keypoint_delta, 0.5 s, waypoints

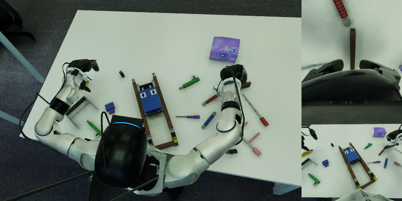R 232 845 485, 25 97 4, -18 0 98, 28, tips -29 69 128, -29 104 123, -56 44 53. L -344 760 502, 28 96 -7, 23 0 97, 87, tips 33 32 121, 36 135 123, 53 40 49. Camera 902, -12 88 45, 99 14 0

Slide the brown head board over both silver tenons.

R504534501500500506501500497t500499500i500500500 L498499500502500506501500495t500501500i500499500
